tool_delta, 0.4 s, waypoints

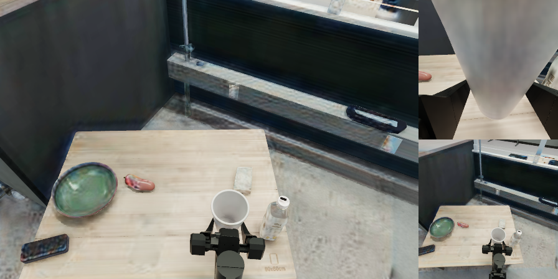R 67 707 303, 6 23 97, 100 0 -6, 70. Camera 841, 2 76 65, 100 -3 0

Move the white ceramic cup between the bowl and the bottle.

R468500508500500500460
